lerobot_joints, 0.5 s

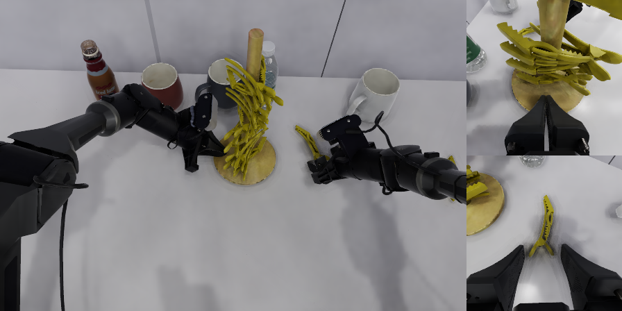R joints 6 107 -53 79 14 -100, 419 -193 20, 53 32 -78, 53 -85 0, 55. L joints -17 131 -94 -54 54 105, 431 29 20, 3 -72 -70, -100 -1 -2, 0. Camera 1 4 695, 53 0 -85, 2 -100 2
{"right_j1.pos": 5.9, "right_j2.pos": 106.8, "right_j3.pos": -53.2, "right_j4.pos": 79.0, "right_j5.pos": 14.3, "right_j6.pos": -99.5, "right_grip.pos": 55, "left_j1.pos": -16.7, "left_j2.pos": 130.9, "left_j3.pos": -93.8, "left_j4.pos": -54.5, "left_j5.pos": 54.4, "left_j6.pos": 104.8, "left_grip.pos": 0}

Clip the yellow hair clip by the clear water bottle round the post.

{"right_j1.pos": 5.8, "right_j2.pos": 104.0, "right_j3.pos": -53.3, "right_j4.pos": 68.3, "right_j5.pos": 15.1, "right_j6.pos": -88.6, "right_grip.pos": 0, "left_j1.pos": -16.8, "left_j2.pos": 131.5, "left_j3.pos": -93.8, "left_j4.pos": -53.0, "left_j5.pos": 54.0, "left_j6.pos": 104.1, "left_grip.pos": 0}
